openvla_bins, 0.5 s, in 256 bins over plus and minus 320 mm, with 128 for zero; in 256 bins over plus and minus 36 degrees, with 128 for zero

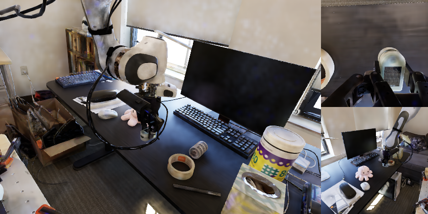R -50 100 676, -10 89 45, -67 -39 63, 37. Camera 474, 13 -89 -44

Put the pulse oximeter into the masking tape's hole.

167 150 108 126 139 132 1
